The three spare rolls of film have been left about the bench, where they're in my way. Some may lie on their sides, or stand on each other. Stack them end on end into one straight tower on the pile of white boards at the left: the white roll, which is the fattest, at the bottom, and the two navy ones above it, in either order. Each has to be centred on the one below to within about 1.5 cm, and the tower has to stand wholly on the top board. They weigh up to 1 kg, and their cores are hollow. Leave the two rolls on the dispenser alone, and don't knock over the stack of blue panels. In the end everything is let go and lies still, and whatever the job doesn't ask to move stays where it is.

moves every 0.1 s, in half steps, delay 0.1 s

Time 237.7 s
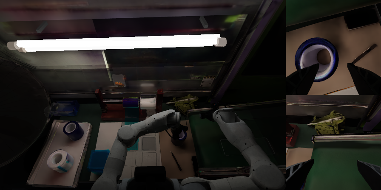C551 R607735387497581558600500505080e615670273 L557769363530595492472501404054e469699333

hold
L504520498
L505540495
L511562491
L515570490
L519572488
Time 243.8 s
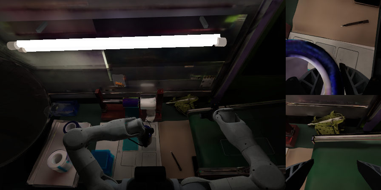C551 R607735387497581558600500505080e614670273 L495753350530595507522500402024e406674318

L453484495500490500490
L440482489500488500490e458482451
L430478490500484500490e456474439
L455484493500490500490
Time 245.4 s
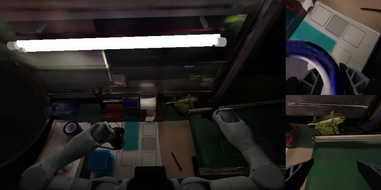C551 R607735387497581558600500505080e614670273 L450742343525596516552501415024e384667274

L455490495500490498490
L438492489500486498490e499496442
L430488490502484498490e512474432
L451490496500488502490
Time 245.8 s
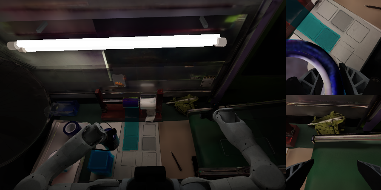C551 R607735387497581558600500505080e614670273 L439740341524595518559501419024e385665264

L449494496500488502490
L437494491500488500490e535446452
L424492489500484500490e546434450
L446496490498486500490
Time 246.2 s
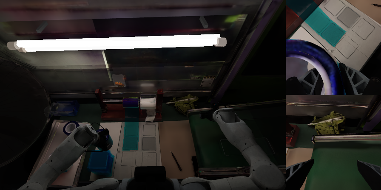C551 R607735387497581558600500505080e614670273 L427738340522595521565502424024e389658255

L450500490498488498490
L438498489500488498490e529468476
L422496489500484502490e535464476
L448498490498488502490
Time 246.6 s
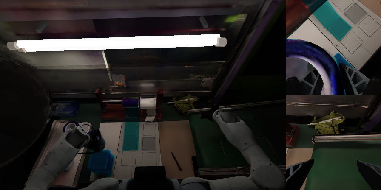C551 R607735387497581558600500505080e614670273 L415737338520595523571501430024e394652250

L451500492498488500490
L436498489500486498490
L422496489500484500490
L451498492500490500490
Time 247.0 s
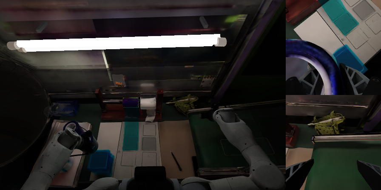C551 R607735387497581558600500505080e614670273 L404737336519595524577501436024e397650247

L451498492500490500490
L436498487500486500490
L420496487500482502490e512486499
L451498492500490500490e510488503
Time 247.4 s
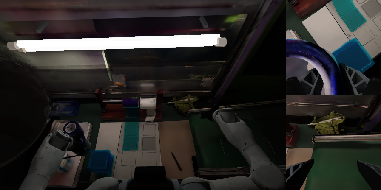C551 R607735387497581558600500505080e614670273 L392736334516595526582502443024e398649246

L450500490498490498490
L438500485498486498490
L422500485498484502490
L452500490500490500490
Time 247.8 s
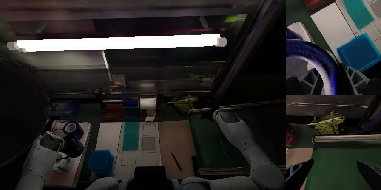C551 R607735387497581558600500505080e614670273 L381736332514595527586502450024e399648246

L450500490500490498490
L438500489500486498490
L422498487498484502490
L452500490498490500490e500494514
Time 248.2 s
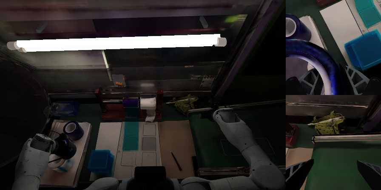C551 R607735387497581558600500505080e614670273 L369735331512595528590502457024e398649247

L450502490500490500490e498496516
L436500485500486500490
L421498483498484500490
L450500490498490498490
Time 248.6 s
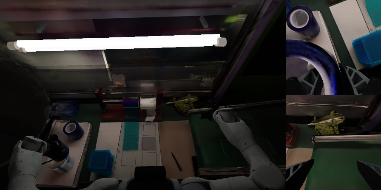C551 R607735387497581558600500505080e614670273 L357734329509595530594502465024e396649250

L454520489498490500490
L454534489500490500490
L452536488498490500490
L471520491498494500490
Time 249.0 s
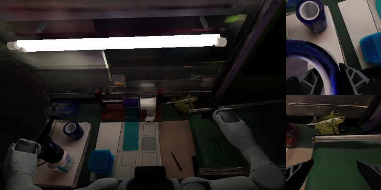C551 R607735387497581558600500505080e614670273 L349739328508595530596501471024e393652252

L487522495
L496528496
L498530496
L498524496
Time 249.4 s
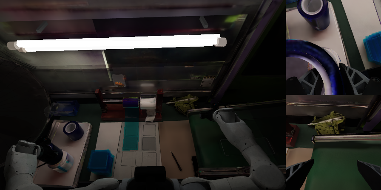C551 R607735387497581558600500505080e614670273 L347744327507595529596502471024e392654253

L498520496
L500516496
L500514498
L498512498
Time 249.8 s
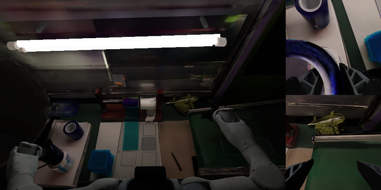C551 R607735387497581558600500505080e614670273 L347747327507595529596502471024e391656253

L498512498
L498512496
L498510496
L498506496
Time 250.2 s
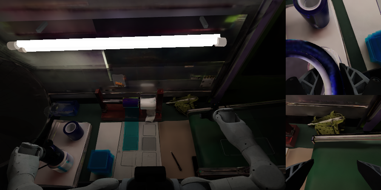C551 R607735387497581558600500505080e614670273 L347749327507595529596501471024e390656253

hold
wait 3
L498500500500500500528
L500500500500500500528
L502502500500500500522
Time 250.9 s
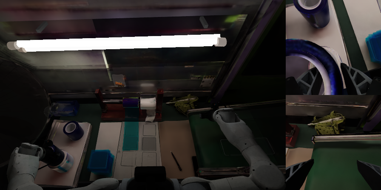C551 R607735387497581558600500505080e614670273 L347749327507595530596502472046e390657253

hold
hold
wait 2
L499484494
L499466490
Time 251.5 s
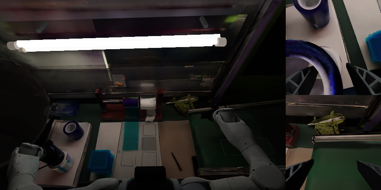C551 R607735387497581558600500505080e614670273 L347748327507595529596502471050e391655253

L494442487
L494426485
L492422485
L492428485
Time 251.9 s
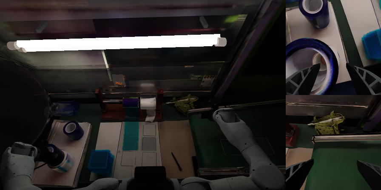C551 R607735387497581558600500505080e614670273 L347735323508595529596501471050e395651251

L494444487
L495458491
L498478496e509488505
L498492500e505492507
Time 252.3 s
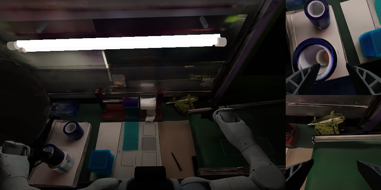C551 R607735387497581558600500505080e614670273 L346726321507595530596502472050e398648250

hold
hold
hold
L502490520500498500500
L505478540500496500500
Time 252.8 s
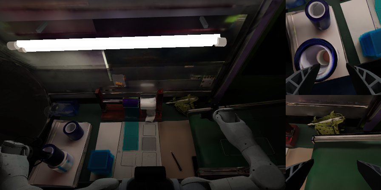C551 R607735387497581558600500505080e614670273 L346726322507595529596502473050e398647252

L507478562498494500509
L510484569498494498509
L510488571498494498505
L510506567498494500500
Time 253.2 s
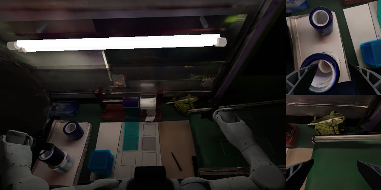C551 R607735387497581558600500505080e614670273 L347722335506596529597501478059e396647260

L510524567500494500500
L512532567500494498500
L507520545
L507528539498496500500
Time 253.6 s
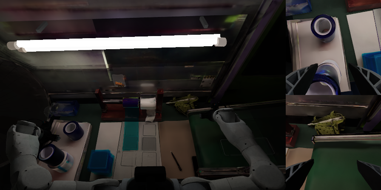C551 R607735387497581558600500505080e614670273 L349726347505596529598501481059e393651268

L506540548498492500500
L512552553498494498500
L506534536
L506534536500498498500
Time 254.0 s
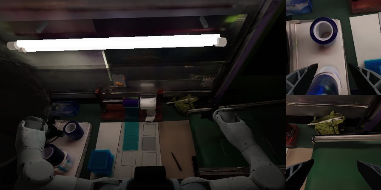C551 R607735387497581558600500505080e614670273 L350734355503596528599501485059e391655276

L506542548500494500500
L510554553498494498500
L508536535e503514544
L506536534498496498500e505514544
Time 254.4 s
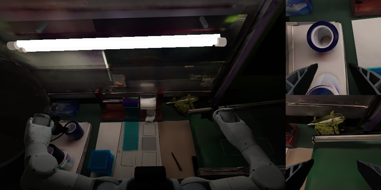C551 R607735387497581558600500505080e614670273 L352742365504596528599500489059e390660284

L501544544496494502500
L508552551498494500500
L506538532
L503534528498496500500
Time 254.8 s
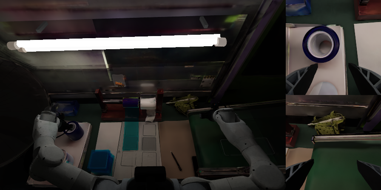C551 R607735387497581558600500505080e614670273 L352750373502596527600500492059e391664293

L504532534498494500500
L506532532
L503526526498496500500
L503522522
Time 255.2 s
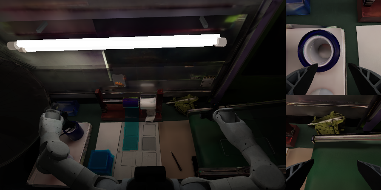C551 R607735387497581558600500505080e614670273 L353756379501597526600500496059e393669300

L501512512
L501510510
L503510512
L503510512500498498500
